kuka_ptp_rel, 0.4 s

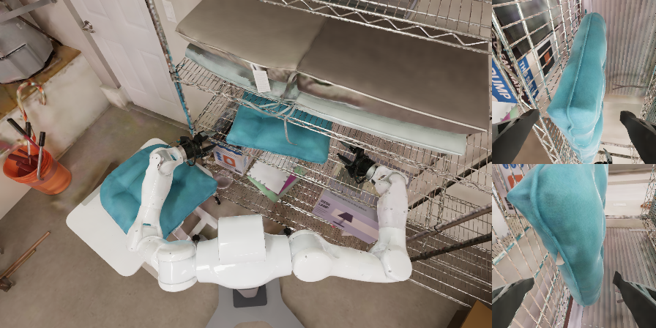R joints -127 -19 131 -82 -19 -52 10, 460 -475 264, 83 51 -23, 20 12 97, 87. L joints 58 -50 -70 -90 -152 40 35, 555 103 275, 52 -83 -20, 9 -18 98, 88. Camera -125 -20 1230, 49 -1 -87, -7 -100 -2

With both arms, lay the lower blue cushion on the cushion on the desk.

R: PTP_REL {A1 0.66, A2 0.73, A3 -1.26, A4 1.00, A5 -0.11, A6 -0.14, A7 -1.20}
R: GRIP(87.6)
L: PTP_REL {A1 -0.98, A2 -0.36, A3 0.57, A4 0.96, A5 -0.74, A6 0.45, A7 0.82}
